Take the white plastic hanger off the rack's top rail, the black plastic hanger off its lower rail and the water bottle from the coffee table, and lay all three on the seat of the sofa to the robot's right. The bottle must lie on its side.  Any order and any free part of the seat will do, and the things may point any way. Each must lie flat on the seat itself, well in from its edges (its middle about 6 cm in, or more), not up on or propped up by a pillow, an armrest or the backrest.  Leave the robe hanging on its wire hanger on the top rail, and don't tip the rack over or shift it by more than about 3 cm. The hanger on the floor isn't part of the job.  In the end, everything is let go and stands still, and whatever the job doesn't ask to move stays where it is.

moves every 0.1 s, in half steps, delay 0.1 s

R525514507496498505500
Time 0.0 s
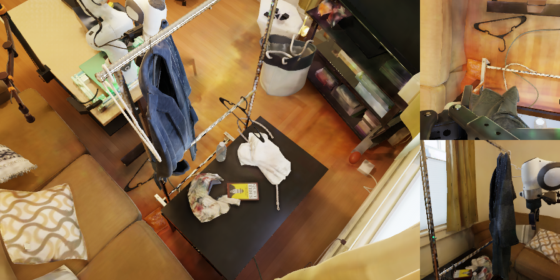C562 R430799500475596489563525574089e354719584

R550530514495496509500
R573542520491494514500
R568538517491496512500
R574540514491496512465
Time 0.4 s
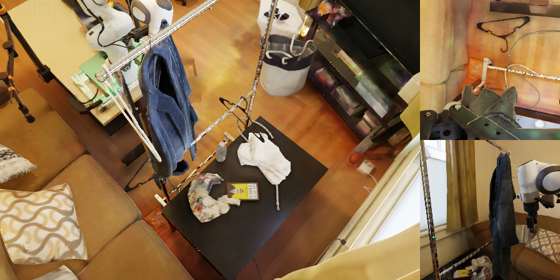C562 R436804504471594485559530575089e358718582

R578538509490496511465
R586538510487496512468
R574530506488498510478
R578534507488496510478
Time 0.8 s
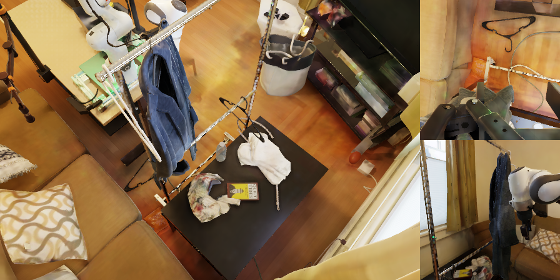C562 R445810507466592480555537575057e366715576

R581538506488496509488
R588544509488496510490
R576536508490496509500
R579540510488496509500
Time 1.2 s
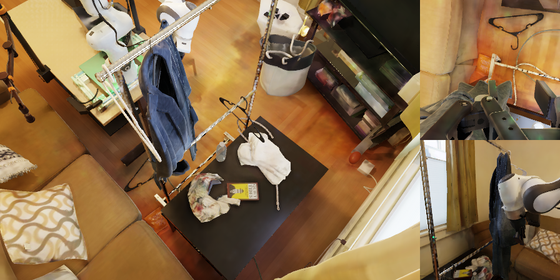C562 R454816509462589475551543574045e376713570

R582544509489496507500
R590550510486496508500
R578542507490498505500
R579546510490498505500
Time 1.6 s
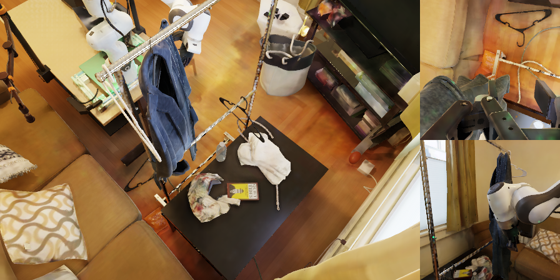C562 R464823512459586468547549573045e387712562

R581550511488498504500
R587554513485496505500
R574546512488498504500
R574550514489498507500
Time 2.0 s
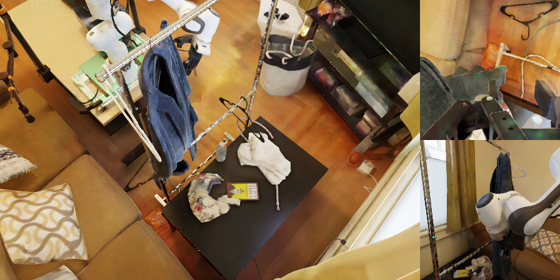C562 R473831514459583462544554572045e398714554

R574550512487498506500
R580552514485498507500
R567542514487498506500
R568546517485498505500
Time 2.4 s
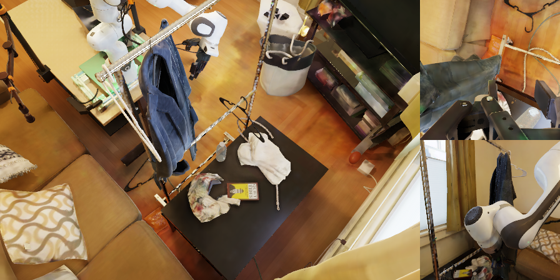C562 R482839516458580457541559570045e409719546

R570550517483498505500
R577554517481498506500
R565546515483498505500
R565550513483498505500
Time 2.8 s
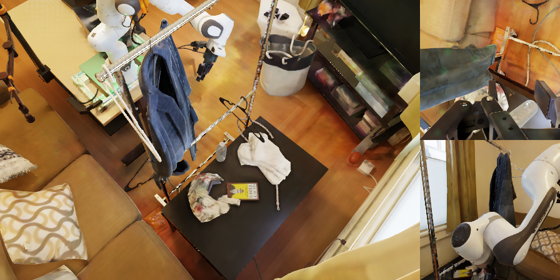C562 R491846520459576450537564567045e421725542

R568554512482498502500
R574558512480498501500
R562548510482498502500
R564552513480498501500
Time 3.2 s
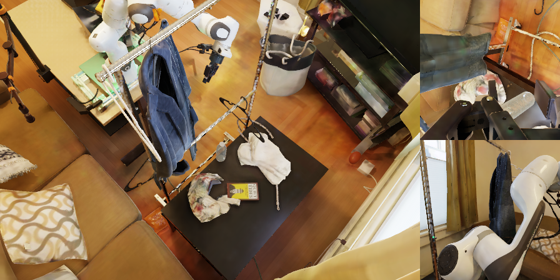C562 R499855523460572444535569563045e432734541

R566554511478496501500
R572560513477496500500
R560548511481498499500
R562552512479498499500
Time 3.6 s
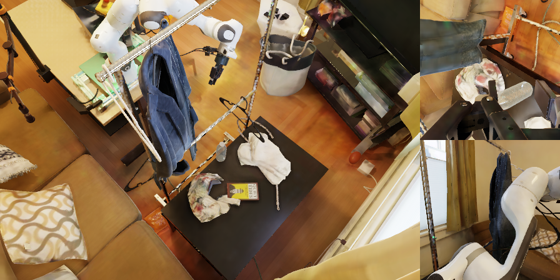C562 R507864526462567436533574559045e441744544

R564556513477496498500
R570560513475494497500
R559550513477496498500
R560554516478496496500
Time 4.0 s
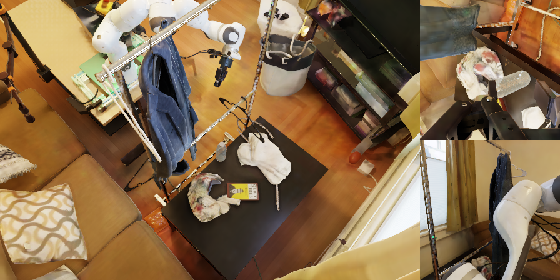C562 R514872529466562429532578553045e448755548

R562558516476494496500
R568562517472494494500
R557552512476496496500
R558556517477494494500
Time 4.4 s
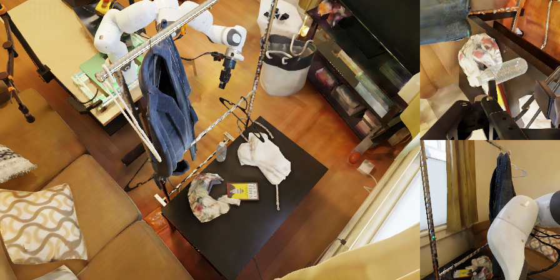C562 R521881532470555422531583547045e454767555

R560560518476492491500
R564562517474490489500
R555552514476492491500
R548548513477494492500
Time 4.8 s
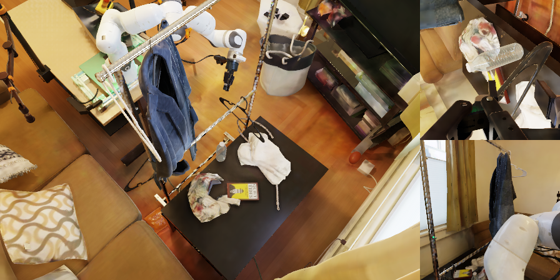C562 R528891535477549416531585541045e457780562

R543540511480494491500
R542534509483494489500
R536528507484496490500
R530520505486496493500
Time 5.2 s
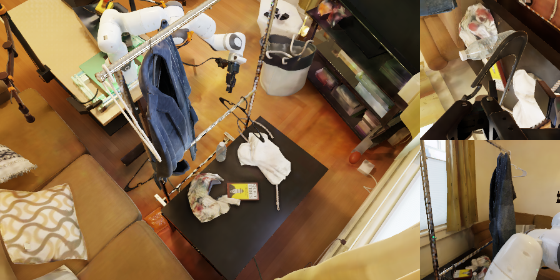C562 R532898538482544412533587537045e457791567

R526514503486498493500
R523510502488498493500
R520508503488498493500
R520508503489498494500
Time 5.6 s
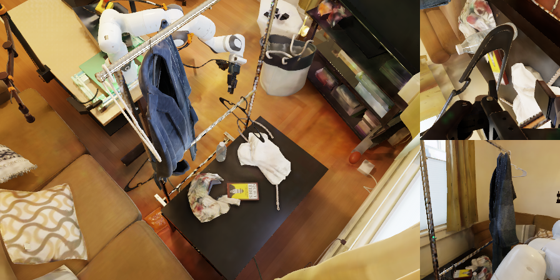C562 R535901539485541410534588535045e457798570

R520508503489498494500
R517504500491498497500
R513498498491500497500
R510494497492500497500
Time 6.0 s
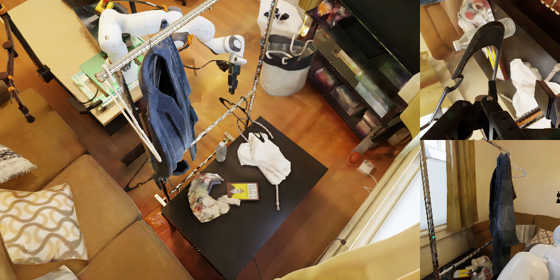C562 R536903540487539409535588533045e456802572

R510490497494500498500
R508490496
R508488496
R506490496
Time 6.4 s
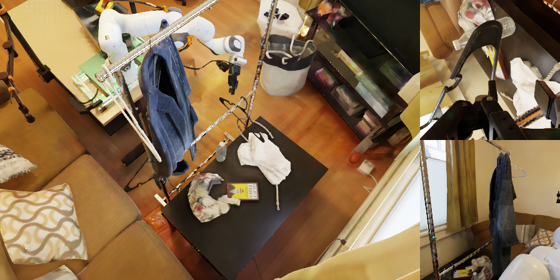C562 R537903540487539409535588533045e456803572

R506490496
R506490496
R506490496
R506490496
R505492498
R504494499
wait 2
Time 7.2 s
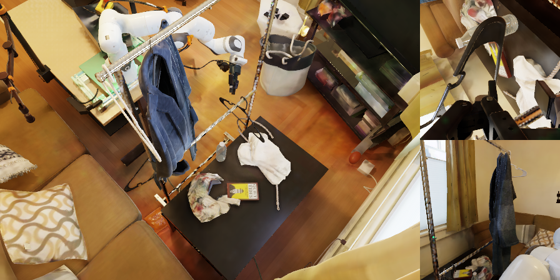C562 R537902539487538408536588531045e456803573

hold
hold
hold
hold
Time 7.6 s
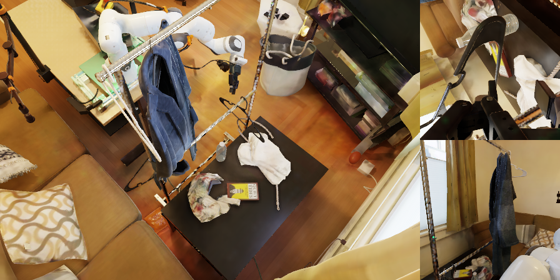C562 R537902539487537408536588531045e456804573

hold
hold
hold
R498508471499502504500
R496516441498504506500
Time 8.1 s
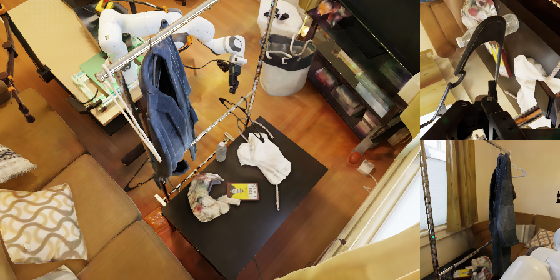C562 R537902539487537408535588531045e456805572

R495522426498506506500
R492530412500508506492
R493534408502508505492
R497534416504508506495
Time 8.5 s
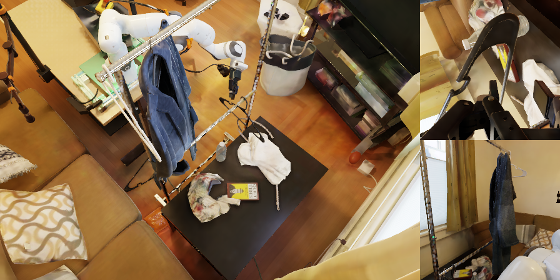C562 R536904527483533407533591526037e456808569

R500536419505506504500
R500540419506504502500
R501538434506502500500
R500534449507500498500
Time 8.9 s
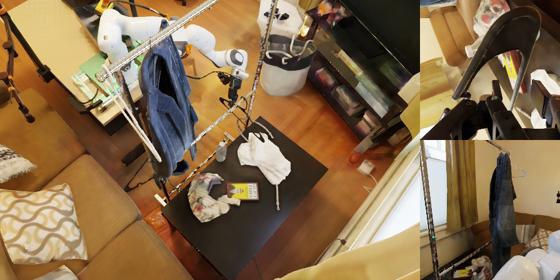C562 R534907515478532408532592524037e456811564

R501530462507498498495
R502524471507498498495
R501522473505498498491
R500522472505498498495
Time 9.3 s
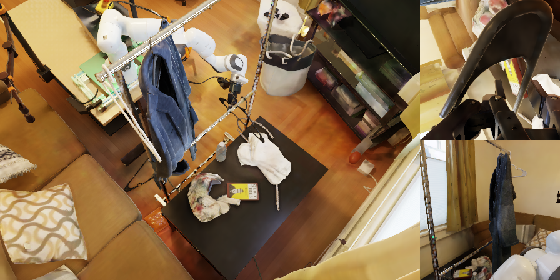C562 R533910510478532408532592524031e456813562

R499520478507498498500
R499520485507498498500
R501516492507498498473
R502514494507496498473
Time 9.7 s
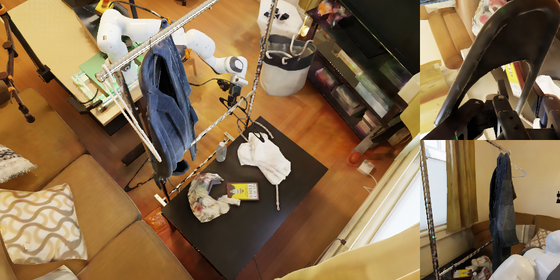C562 R533911507478532408532592524024e456813561

R501514496505496498476
R499514496505498498486
R499512496505498498494
R499512496505498498494
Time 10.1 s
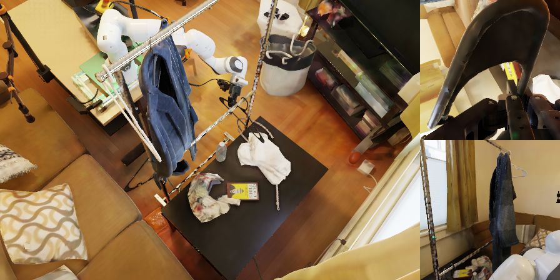C562 R533911507478532408532592525007e456813561

R499512496505498498494
R499512496505498498494
R499512496505498498494
R498510495
R497508497
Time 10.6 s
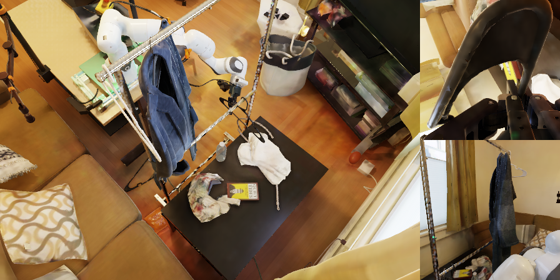C562 R534911507479533408532591525007e456813560

R494482500504498499494
R493454502504496499494
R491430501504494499494
R490408498503494499494
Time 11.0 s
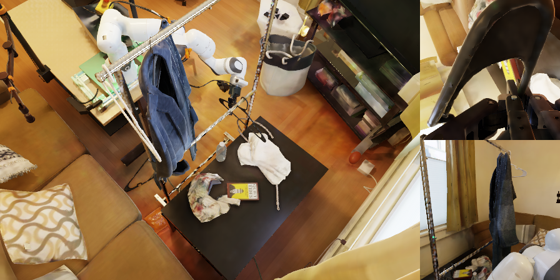C562 R534910506481534408531591527007e457808559

R492410480501494498494e512364490
R492424463501494498494e507382486
R494450440501494498494
R494472423503494499494
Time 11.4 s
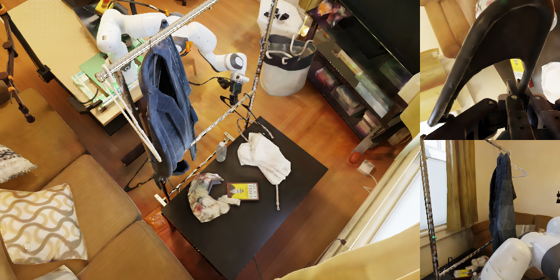C562 R536899502485534407530591528007e458796557

R497488414503494499494
R503494410503494499494
R504522436
R505550463
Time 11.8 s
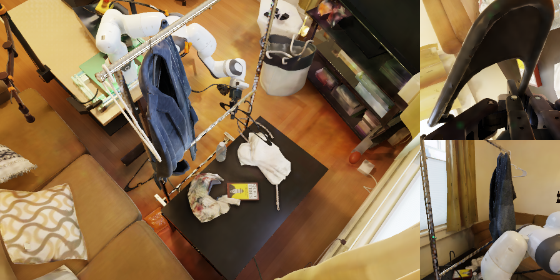C562 R536899488487534407529591530007e458794552

R506552489
R509572503
R514584507
R518582504
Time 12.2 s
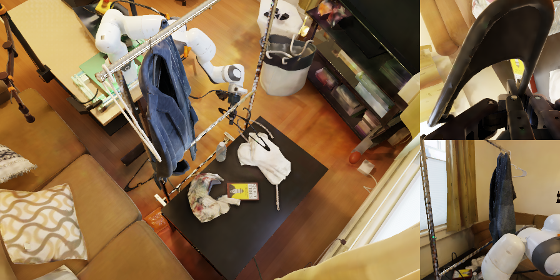C562 R534908486487536408528591531007e458800550

R518588504
R518592504
R518580504
R496556524
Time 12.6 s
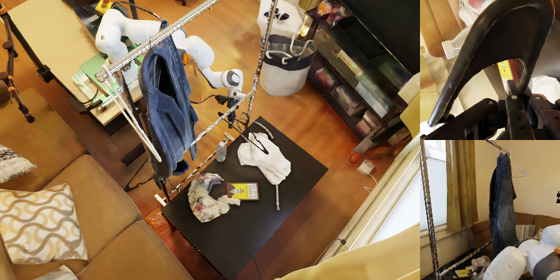C562 R534921487488536407528591532007e456812551

R473534545
R466512553
R455496565497502497494
R441486568497504497494
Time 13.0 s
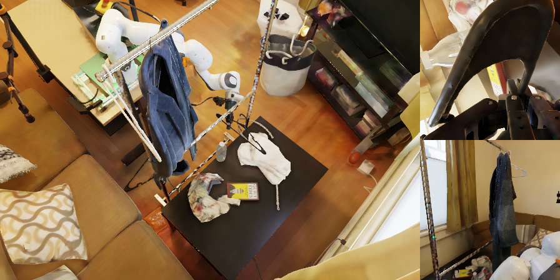C562 R531929493490536407528591532007e455817554

R433478567497506497494
R443470552497506497494
R447466547496506499494
R451466540496506499494
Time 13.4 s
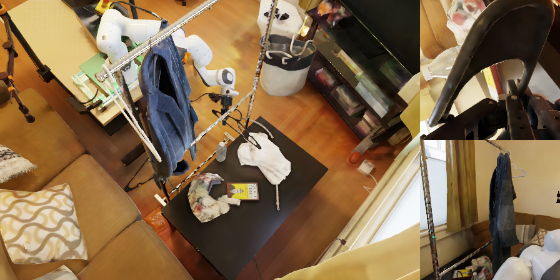C562 R524930501490536407528590532007e456812557

R453470536498506499494
R456472533498506499494
R462472529496506499494e506454524
R465472526496506499494e506460524
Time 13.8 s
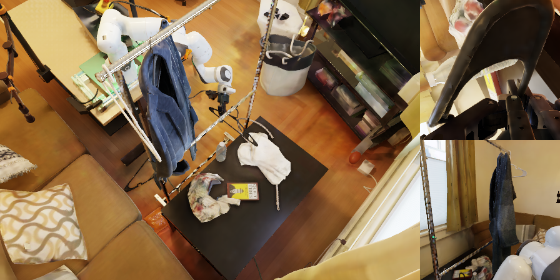C562 R520929504490536407528591532007e457808559

R470474525496506499494
R473474522497506497494
R473476520497506497494
R475476516497506497494
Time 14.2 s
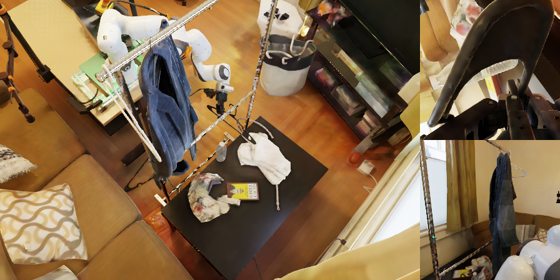C562 R517929507490535407528591532007e457806560

R478476513499506497494
R481476510499506497494
R486476508499506497494
R489478507499506497494
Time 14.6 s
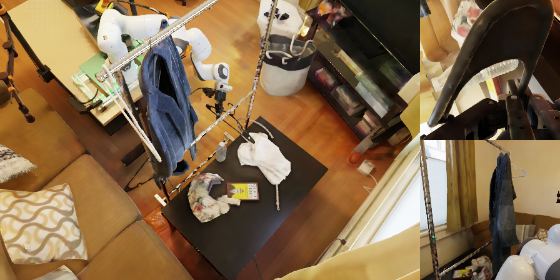C562 R516928508490535407528591532007e457804561

R489480507499506497494
R489482507499506497494
R489482507499506497494
R489482507499506497494
R464476523510512497494
R439472537520518499494
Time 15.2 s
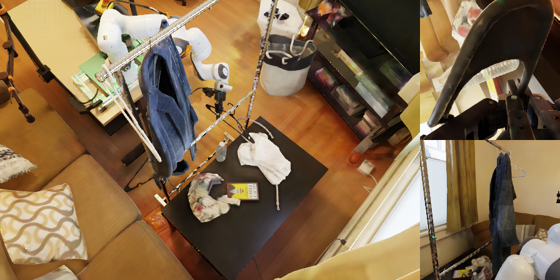C562 R515928508489536407528591532007e458802561

R425470547528520500494
R414466554534522500494
R408464554536522500494
R404464552536522500494
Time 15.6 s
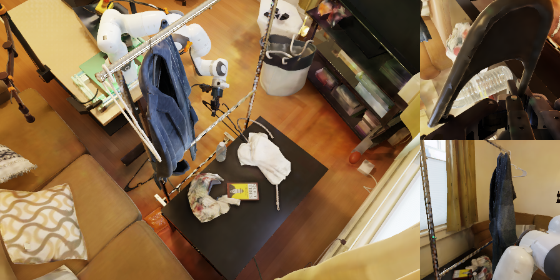C562 R505926515481547414531586540007e458792558

R402462553537524499494
R400460553535524498494
R399458555533524497494
R423462542527518497494
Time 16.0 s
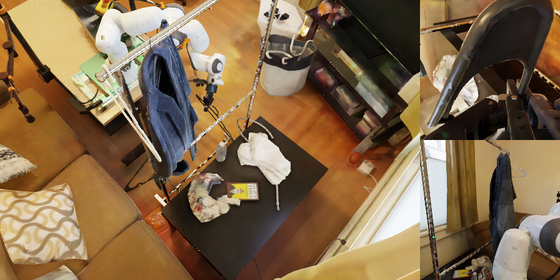C562 R493924522473560425535579551007e457778553

R423460542525520496494
R420460543527522497494
R412460549529524496494
R433464537523518496494
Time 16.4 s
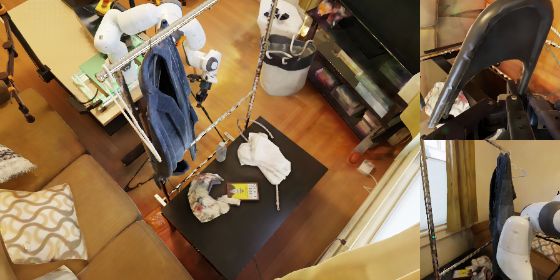C562 R481920528467569436540572557007e454768547

R431460532525520496494
R426458533527522495494
R419458534530524494494
R413454528530526494494
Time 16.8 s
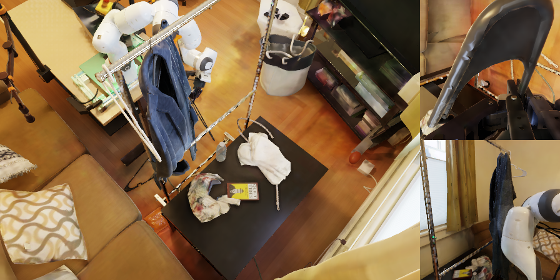C562 R471918532463577448546564562007e450759541

R409450522532528493494
R415450518531526492494
R414450507531526490494e430416453
R413448498531524490494e423418455
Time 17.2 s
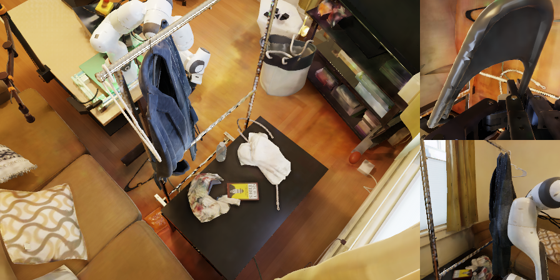C562 R457914535459585466556553564007e442750533

R419450494531522492494
R422450480529518489494
R424452470530518488494
R425452462531516486494
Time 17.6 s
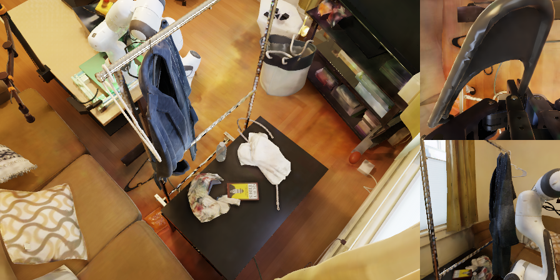C562 R444909533460590484565540564007e432742525

R426454452530514483494
R429456444526514482494
R431458439525512479494
R450466450517506483494
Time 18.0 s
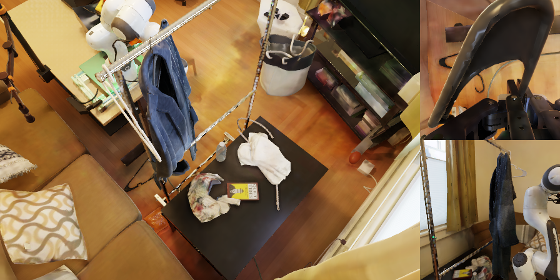C562 R432905527466594502574526563007e420735517

R457470444513504481494
R460474434509502480494
R456476422510502478494
R463480431507502481494
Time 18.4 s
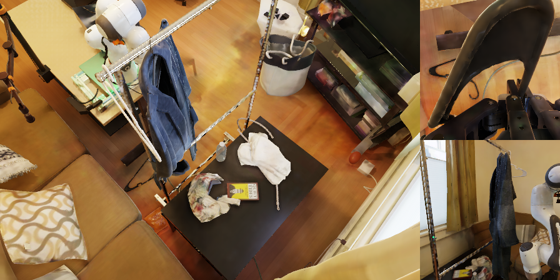C562 R424903520474596511578514561007e409732511

R462484424507500481494
R464488419504500482494
R463492408503500480494
R471492421502500484494
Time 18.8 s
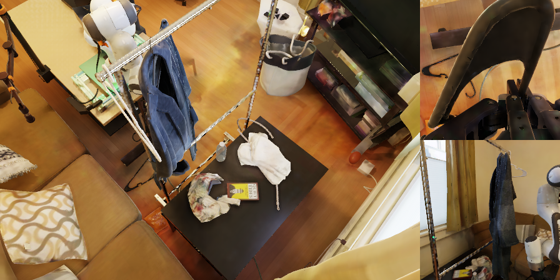C562 R417902511482597516581505559007e399731507

R471498415499500485494
R473504409497500484494
R474508397497500484494
R480510410497498486494
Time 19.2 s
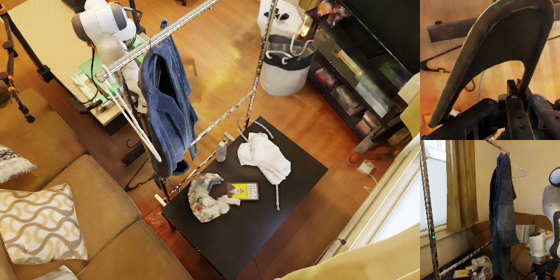C562 R412901501490598516582499557007e389731503

R479518407498500487494
R481526406498500487494
R482530398499502485494
R488530410498502487494
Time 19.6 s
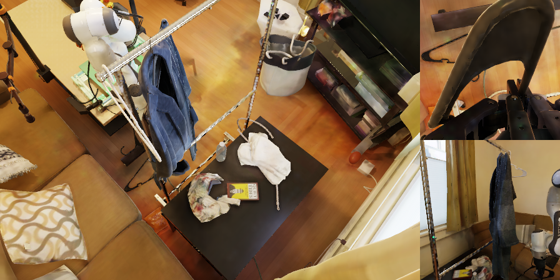C562 R406902490495599515582496556006e381733500

R489532409497502486494
R488534406497502484494
R485536396497502484494
R489534409497502486494
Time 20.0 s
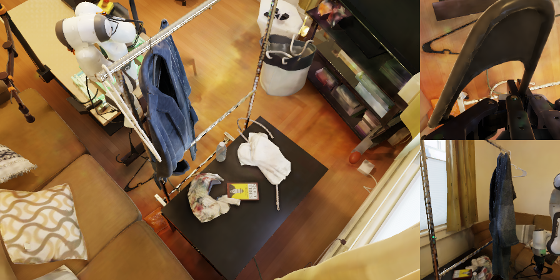C562 R402905479501599514583491555006e373737496

R483536407497502486494
R484540405497502486494
R483542396495502483494
R484538409497500486494
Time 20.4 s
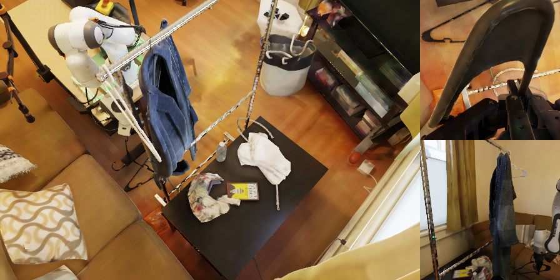C562 R398908468508599512584487553006e363742493

R480540408497502486494
R479542405495502485494
R476544397495502485494
R480538410496500488494
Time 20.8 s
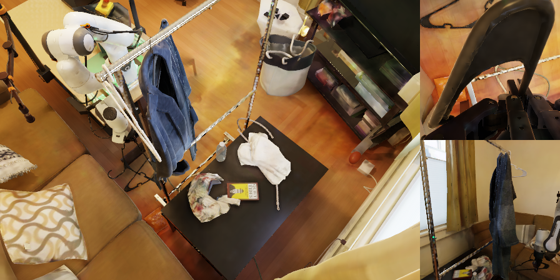C562 R394912457515599509584483552006e353749491

R478540409497502486494
R477542404495502483494
R474544397494502483494
R477540411495500485494e439576493
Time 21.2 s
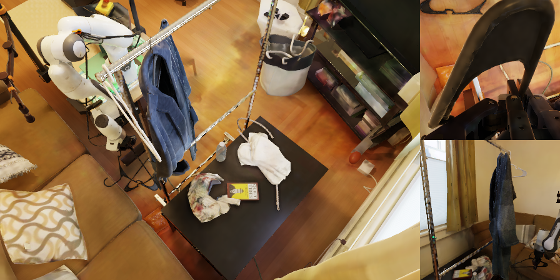C562 R390916447521598505583479551006e344757490

R476544408493502485494
R477544406492500482494
R476544397490500481494
R477540411494500483494
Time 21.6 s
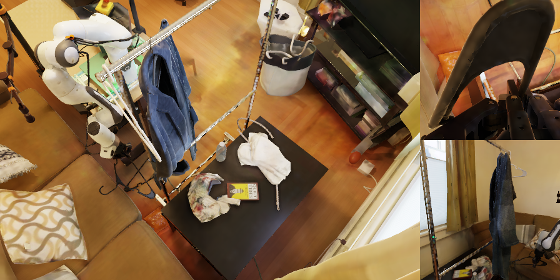C562 R386920436528596501582475551006e335766491

R474542408492502482494
R474544403490502479494
R473546394489502479494
R478540409490502481494
